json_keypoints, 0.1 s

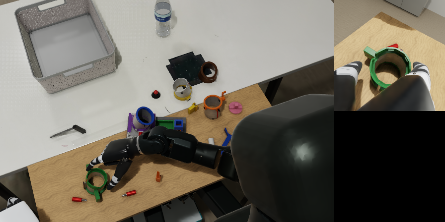R 388 251 59, -30 79 -54, 86 47 21, 74, tips -18 24 218, -11 112 212, -21 60 145, -42 70 137, -64 81 133. L 370 498 105, 65 29 -71, 71 11 69, 17, tips 24 99 183, 18 138 181, 26 99 132, 45 106 120, 66 117 112. Camera -4 184 1107, 44 -18 -88, -38 -93 0
{"right": {"points": [423.5, 156.8, 123.7, 347.8, 229.2, 48.9, 427.9, 273.2, 68.9], "thumb": [-17.9, 24.4, 217.5], "index": [-11.2, 111.9, 212.2], "middle": [-21.0, 59.8, 145.1], "ring": [-41.8, 69.9, 136.5], "little": [-63.9, 80.8, 133.4]}, "left": {"points": [292.7, 463.8, 190.3, 383.4, 500.5, 118.3, 357.1, 496.4, 92.6], "thumb": [24.4, 99.0, 183.3], "index": [17.7, 137.9, 181.4], "middle": [26.1, 98.6, 132.1], "ring": [45.3, 106.1, 119.6], "little": [66.2, 116.6, 111.9]}}

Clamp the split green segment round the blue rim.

{"right": {"points": [423.8, 160.2, 118.7, 345.6, 230.5, 41.9, 432.2, 277.8, 63.6], "thumb": [-18.0, 25.0, 217.6], "index": [-11.3, 111.5, 212.2]}, "left": {"points": [292.8, 463.9, 190.3, 386.3, 500.9, 121.2, 354.4, 495.9, 89.9], "thumb": [24.5, 99.7, 183.0], "index": [17.7, 137.3, 181.2]}}
